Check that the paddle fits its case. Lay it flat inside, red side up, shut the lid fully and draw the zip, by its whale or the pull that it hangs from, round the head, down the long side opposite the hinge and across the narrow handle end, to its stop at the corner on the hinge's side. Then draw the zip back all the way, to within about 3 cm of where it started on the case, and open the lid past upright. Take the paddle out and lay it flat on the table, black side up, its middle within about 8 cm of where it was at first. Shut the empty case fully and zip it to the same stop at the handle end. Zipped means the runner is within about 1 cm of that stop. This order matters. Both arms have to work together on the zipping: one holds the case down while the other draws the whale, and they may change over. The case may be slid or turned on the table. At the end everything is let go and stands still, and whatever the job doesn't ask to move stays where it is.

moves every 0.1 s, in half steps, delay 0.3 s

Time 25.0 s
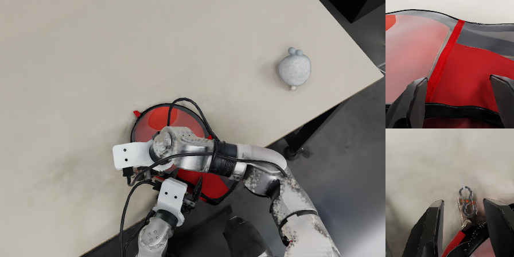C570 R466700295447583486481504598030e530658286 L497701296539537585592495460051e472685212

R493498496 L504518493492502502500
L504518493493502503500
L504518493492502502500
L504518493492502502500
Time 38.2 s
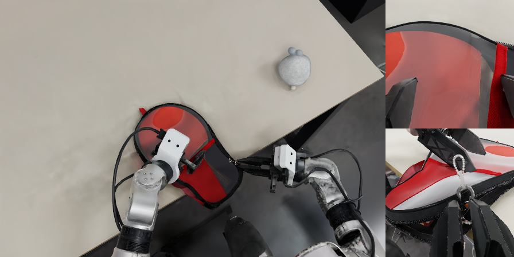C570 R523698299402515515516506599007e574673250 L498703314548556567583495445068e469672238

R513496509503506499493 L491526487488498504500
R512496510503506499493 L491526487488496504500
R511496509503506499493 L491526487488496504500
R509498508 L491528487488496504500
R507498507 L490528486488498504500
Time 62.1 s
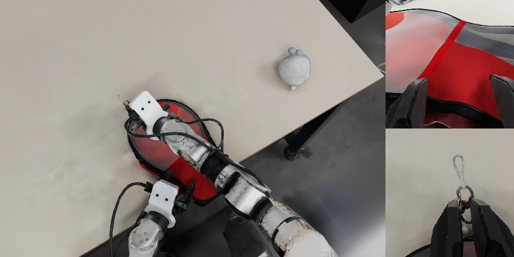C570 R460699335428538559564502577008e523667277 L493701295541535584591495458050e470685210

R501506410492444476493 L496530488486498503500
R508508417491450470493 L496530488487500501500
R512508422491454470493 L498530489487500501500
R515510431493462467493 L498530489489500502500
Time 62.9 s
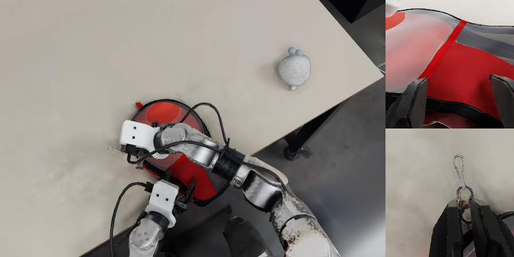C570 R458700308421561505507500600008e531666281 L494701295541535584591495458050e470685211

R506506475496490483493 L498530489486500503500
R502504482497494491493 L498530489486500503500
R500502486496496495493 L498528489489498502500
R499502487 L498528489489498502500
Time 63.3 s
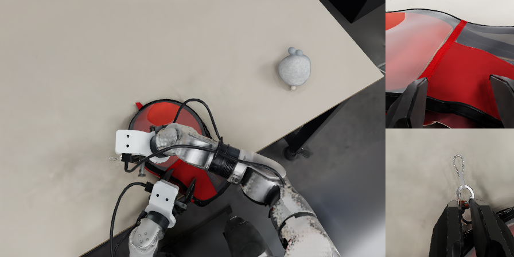C570 R461701303432573497496500600008e530663283 L494701295541535584590495458050e470685211

R498502489 L498528489489498502500
R498500489 L499528487489498502500
R498500489 L496528488489498502500
R497500491 L499528487487500501500
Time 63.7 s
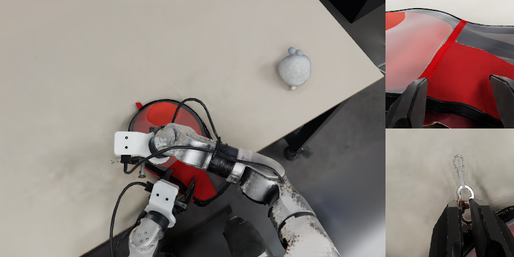C570 R461702302434575496495500600008e529662283 L494702295541535584590495458050e470685211

R497500493 L499528487487500501500
R498500496 L496530488487500501500
R498500496 L496528488489498502500
R498500496 L496528488489498502500
L496528488489498502500
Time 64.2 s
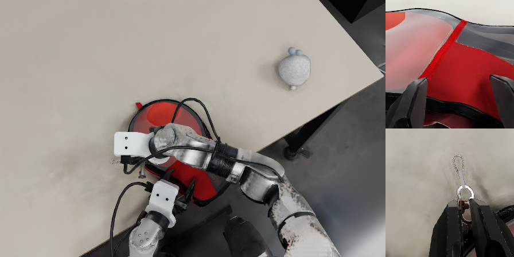C570 R461702302434575496495501600008e529662283 L494702295541535584591495458050e470685211

L498528489487500501500
L498528489487500501500
L496530488489498502500
L496528488489498502500
L498528489489498502500
L498528489486500503500
L499530487487500501500
R499500497499500502515 L499530487487500501500
R499500497499500502515 L498528489489498502500
R497498501501500503511 L496530488489498502500
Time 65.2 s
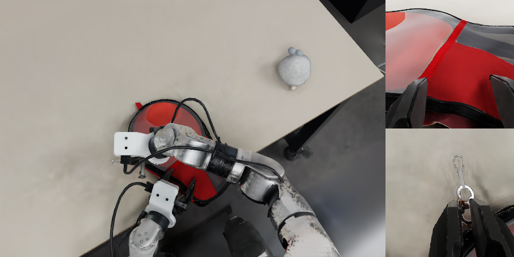C570 R461702302434575496495501600008e529662283 L494702295541535584591495458050e470685211

R495488511505500503500 L496530488487498501500
R495488511505500503500 L499530487487500501500
R496490509 L497530486486500503500
R498494506 L496530488486498503500
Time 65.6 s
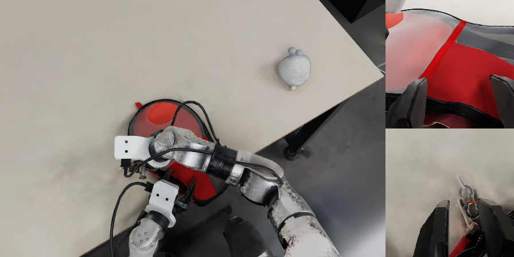C570 R461703300435576493494504600021e529663283 L494701295541535584591495458050e470685211

R501466506 L495502482492498502500
R501436506 L491476477497500501500
R537434519499508509496 L470450457
R574450533499516516500 L454430446504500498500
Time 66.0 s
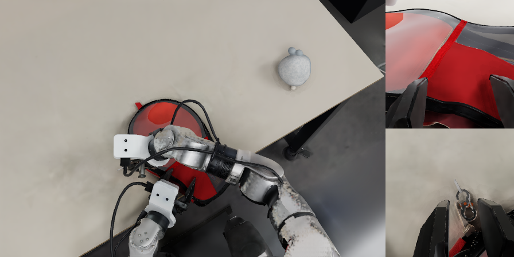C570 R461702301434575494494503600021e530662283 L493701295541536584591495458050e469685210

R608470550500524522492 L435414435508502495500
R607470552502524527494 L425414428508502495500
R606474554502524530493 L415416429509500497500
R608472562504524531495 L411418431512498496500
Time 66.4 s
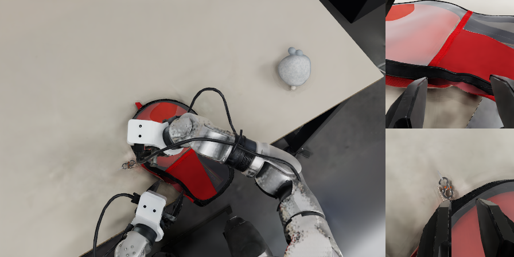C570 R470693306431572500501501600017e539661285 L486697286539540583591495459050e465683203

R608488565506520532500 L405416437517494496500
R610504566507516530500 L397412441520490499500
R607528566507512530493 L393408448523488501500
R609542567509510527493 L388410452524484499500
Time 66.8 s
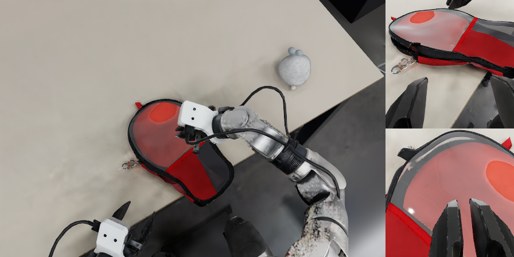C570 R489692315424564511516502599008e556664281 L473687275539539583591494460050e459678193

R578552538509506520500 L396422459522484500500
R549560505505504510500 L405430463520486499500
R522548488 L427446472516488501500
R518538487 L446458480513490501500
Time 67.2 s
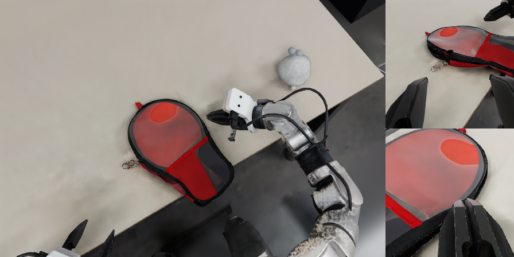C570 R508697327414546520524503597000e563666275 L453673264534529590594496466050e457672184

R514522493 L472472489509494501500
R510516492 L484482495506498502500
R509510494 L492488497
R509510494 L494490498
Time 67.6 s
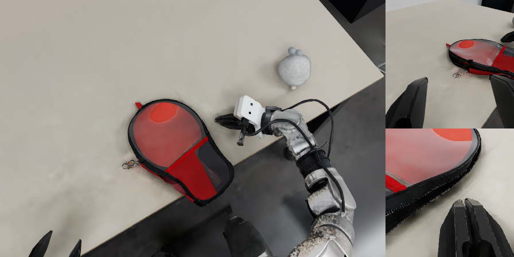C570 R512703327412542522525501597000e562669274 L442665259528522593596497472050e456670183

R509510494 L496490500
R508510495 L496490500
R505506496 L496492500
R504504498 L497494501
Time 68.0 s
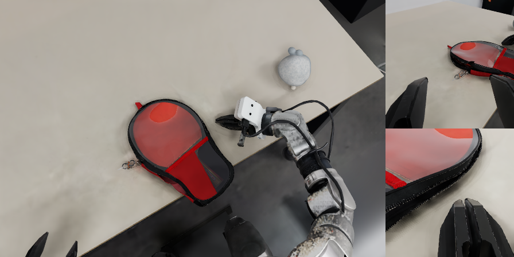C570 R512704327412542522525501597000e562669274 L442665259528521594596497472050e456670183

L497496501
hold
hold
hold
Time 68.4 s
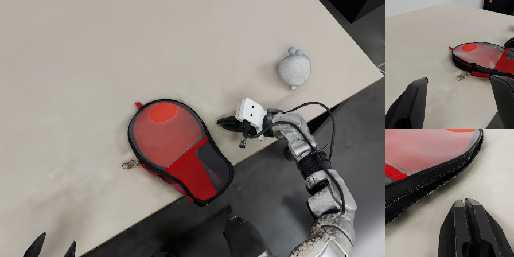C570 R513705326412543522525502597000e562670273 L441664259528520594596498472050e455669183

hold
R487504487
R474510474
R466508468
R465502470
R472492477
R476488482
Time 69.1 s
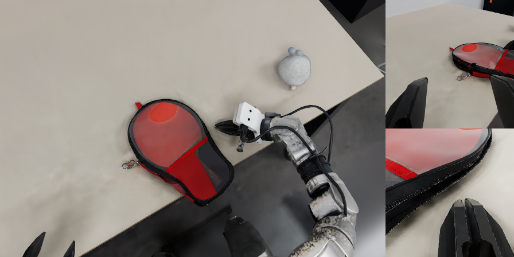C570 R511706323413544521525502597000e563671271 L441663259527520594596498472050e455669183

R480480487
R483472489
R481462485501500503500
R475456479501498506500
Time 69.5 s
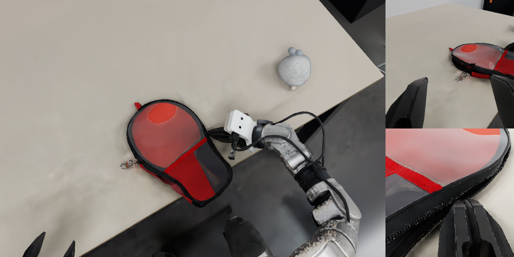C570 R507706320413544521525502597000e564672269 L441663259527520594596498472050e455669183

R469438475502490511500
R465424473504484517500
R463416462503478521500
R456412450502476523500
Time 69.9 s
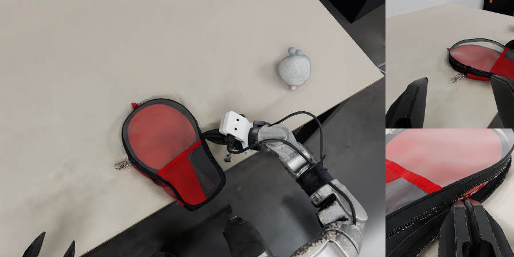C570 R504701317412544520524502597000e567671268 L441663259527520594596498472050e455669183

R448420436501476520500
R443430426502476516500
R439450418502480511500
R436468414500484507500
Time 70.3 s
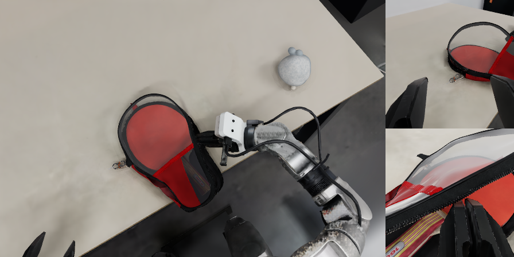C570 R498688310407535511512502599000e568669269 L441663259527520594596498472050e455669183

R437494417499490502500
R440512423499494497500
R447530435500498488500
R455542445502498482500
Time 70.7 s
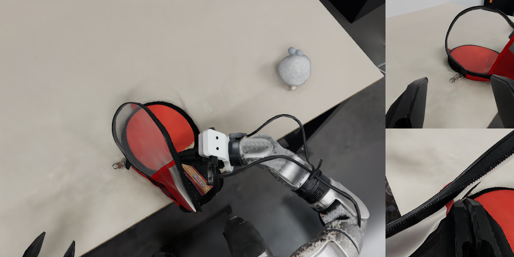C570 R488679297404528499500502600000e567670269 L441663259527520594596498472050e455669183

R467544460504500479500
R475546469502500478500
R483534482502500482500
R487524487501500487500
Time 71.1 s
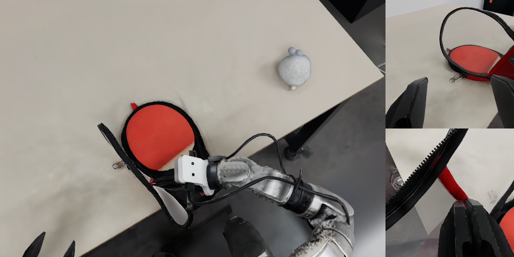C570 R478684284406534496497503600000e561673269 L441663259527520594596498472050e455669183

R493514493500502493500
R495506497
R496498500
R496496500
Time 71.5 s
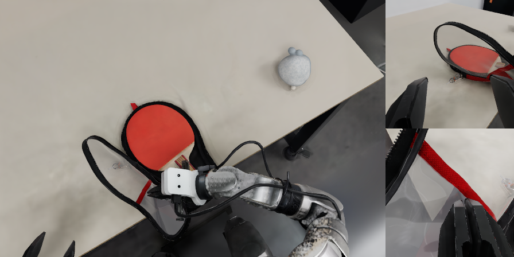C570 R475689281410544496496503600000e558674270 L441663259527520594596498472050e455669183

R496496500
R494496498
R496496500
R497498501
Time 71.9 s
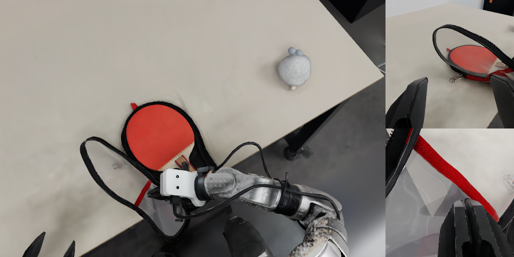C570 R475690280411545496497503600000e557675270 L441663259527520594596498472050e455669183

hold
hold
hold
R515496517500518493514
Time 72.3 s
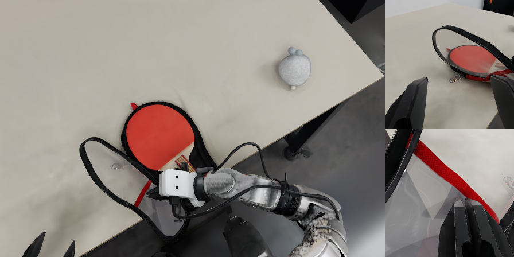C570 R475690280411545496497503600000e557675270 L441663259527520594596498472050e455669183

R532494535499536487512
R548498543495552482519
R555504545494556480511
R558514540493560481516
R558524535492562483511
R560530529489564484515
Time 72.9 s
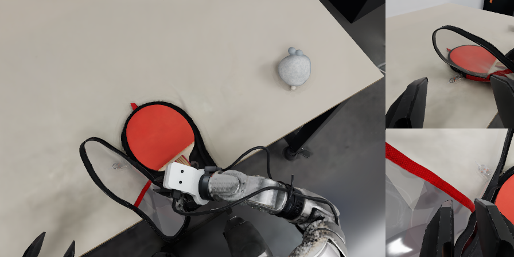C570 R479688286415550515519502598018e556677267 L441663259527520594596498472050e455669183

R560530529492562483510e459524450
R554528523492554483514e465516458
R546528518493546486510
R529522507492534490506
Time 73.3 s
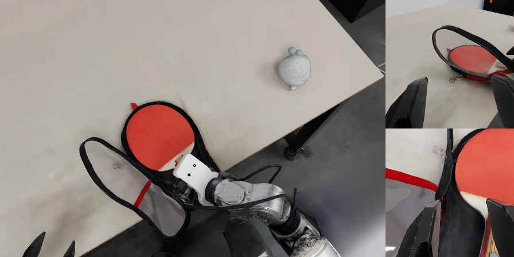C570 R487690292428557540551504586035e550682260 L441663259527520594596498472050e455669183

R524520503494524491500
R509514497494510494500
R503512492
R498510489497496498500
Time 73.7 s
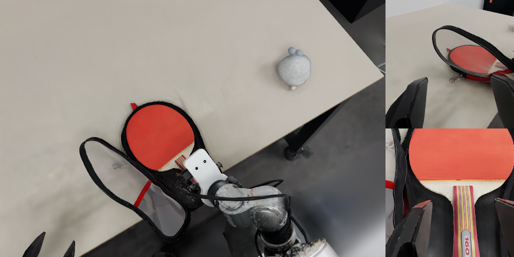C570 R495694297450563559577502564049e543685253 L441663259527520594596498472050e455669183

R495508490
R493506488
R493506488
R497506491
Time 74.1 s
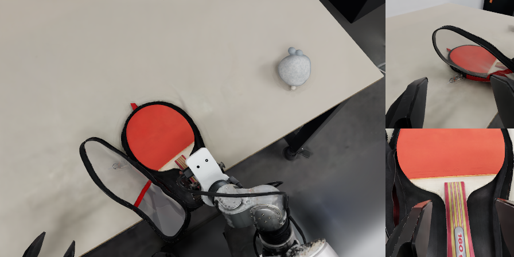C570 R497694298453564561580501560049e543685252 L441663259527520594596498472050e455669183

R498506492
R499502494
hold
hold
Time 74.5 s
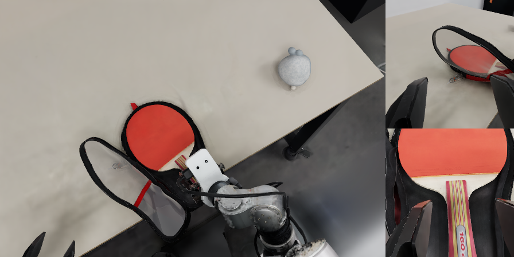C570 R497695297453565560579501561049e543685252 L441663259527520594596498472050e455669183

hold
hold
R501522503500494500500
R500544504500488500500
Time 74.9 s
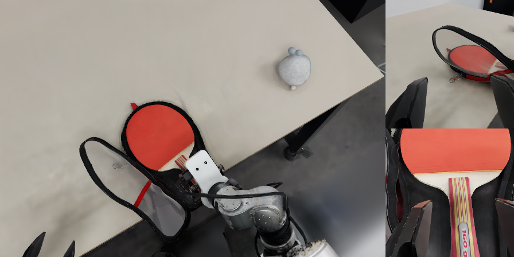C570 R496695296453565559579501562049e543685252 L441663259527520594596498472050e455669183

R497554508500490500500
R487546509
R492528509
R499512509
R503500507502502501460
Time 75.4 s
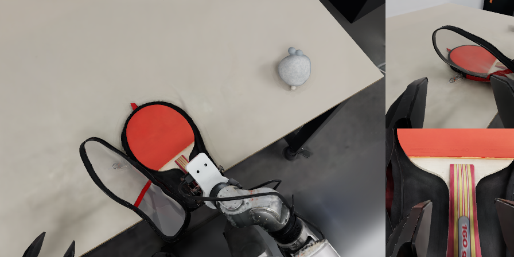C570 R496703296449567555574501567049e553683254 L441663259527520594596498472050e455669183

R506500506503502499460
R506500506503502499464
R506500506503504499468
R504498505503504499468
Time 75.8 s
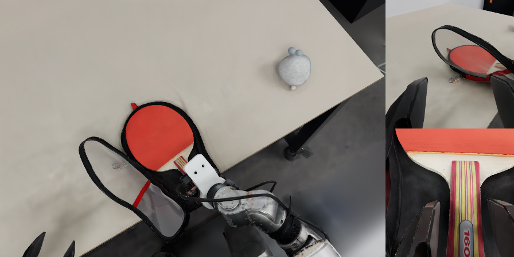C570 R495705296448566555574502567034e554683253 L441663259528520594596498472050e455669183

R504498505500502500468
R506468506
R507438507
R506404509505496503490
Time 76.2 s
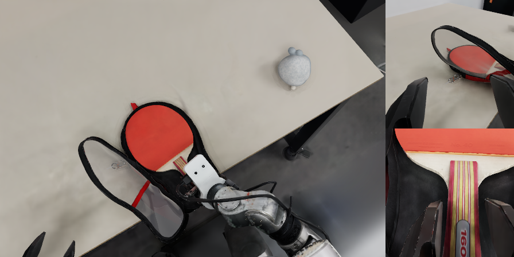C570 R495705296448566555574502567032e554683253 L441663259527520594596498472050e455669183

R506390509509488504490e472480570
R522378521524472503490
R525370523531456508490
R527366529538448510490
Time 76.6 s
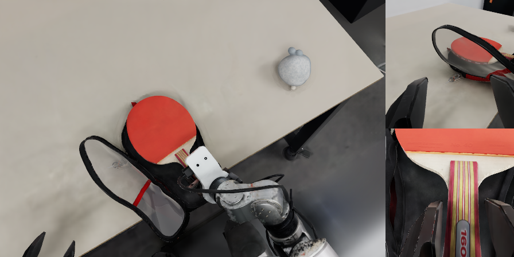C570 R497694299450565557575500566032e549682258 L441663259527520594596498472050e455669183

R524364532545448512490
R517380530548448514490
R515388536551454516490
R499406528557450518490
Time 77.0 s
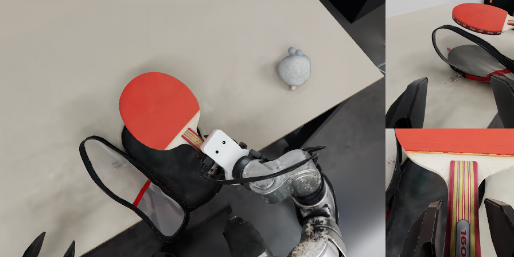C570 R502674304434553553556486582032e559672272 L441663259528520594596498472050e455669183

R480420513561444520490
R480444509560448517490
R482458503561448513490
R481470497559450512490
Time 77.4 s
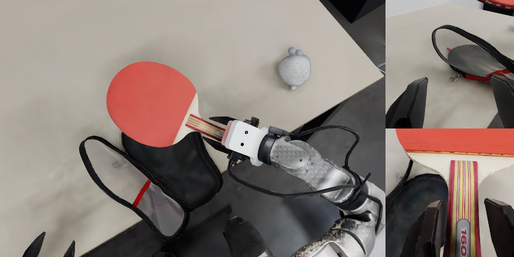C570 R504660307417536542531468590032e574662270 L441663259528520594596498472050e455669183

R482478495557450511490
R483480494557450511490
R484482492555448511490
R485484493553450510490 L538460500495518482505
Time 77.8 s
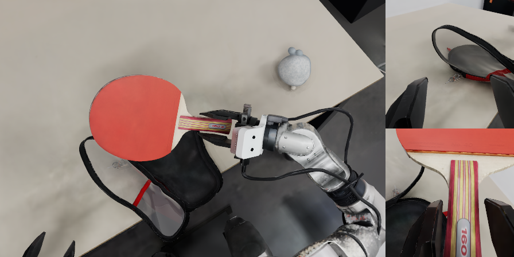C570 R501655307404518522507442581032e574664267 L441663259528520594596498472050e455669183

R485486493553450510490 L575418501491536466505
R489488495546456510490 L594400498489544457508
R493490496541462510490 L589414495488540456506
R498490499528472508490 L565442494488530464500
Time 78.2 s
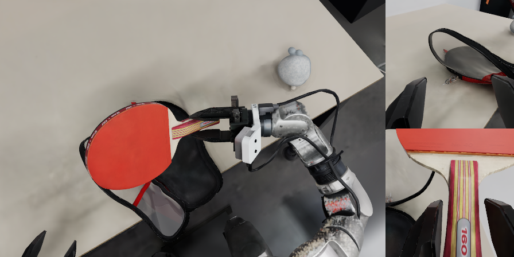C570 R497653305401510494488419558032e567666273 L444659259533520592594494467053e453668184

R498484499520480510490 L547458494490522472500
R501484503509490508490 L524482496492512483500
R501482503503496509490 L511494498494506491500
R502480504501500510490
